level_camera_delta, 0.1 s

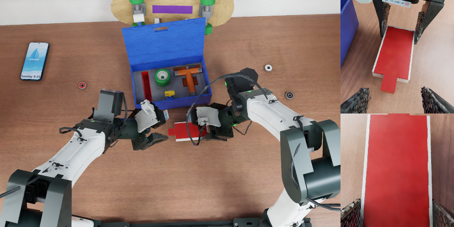R 92 850 281, -59 80 -5, -9 0 100, 57. L -35 789 260, 80 58 15, 26 -10 -96, 51. Camera 891, -1 93 37, 100 1 0

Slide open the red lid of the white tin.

R503524500500497497459 L501518502511514502501
